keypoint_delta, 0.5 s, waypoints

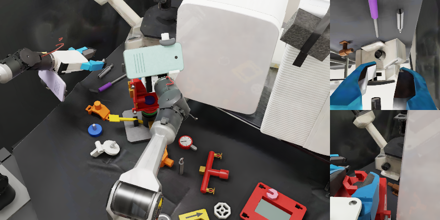R -50 822 845, -20 34 92, 98 -1 22, 43. L -234 975 1025, 56 57 60, -70 -6 71, 38. Camera 1119, 0 78 63, 100 0 0

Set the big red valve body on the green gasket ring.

R499501500484503495513502503 L500500500497500503503500497
